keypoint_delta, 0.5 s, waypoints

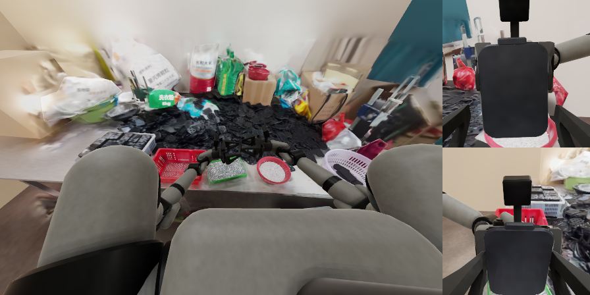R 103 427 427, -100 -1 1, 1 1 100, 54. L 87 457 429, 96 -27 -1, -1 1 -100, 75. Base. Camera 677, 0 72 70, 100 0 0

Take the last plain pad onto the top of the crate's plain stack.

R500501499500499511500499490 L506500499499499529499499469 B500500500
